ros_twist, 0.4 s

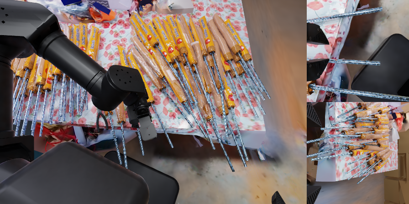R 261 -452 239, 74 31 -59, 38 -93 -1, 108. L 296 50 69, 0 -1 -100, -65 76 -1, 29. Camera 147 -73 753, 36 16 -92, 41 -91 0

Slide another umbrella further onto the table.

right_twist: {linear: {x: 0.000, y: 0.000, z: 0.000}, angular: {x: 0.00, y: 0.00, z: 0.00}}
right_gripper: {position: 0.108}
left_twist: {linear: {x: -0.058, y: 0.009, z: -0.002}, angular: {x: 0.00, y: -0.01, z: -0.09}}
left_gripper: {position: 0.031}
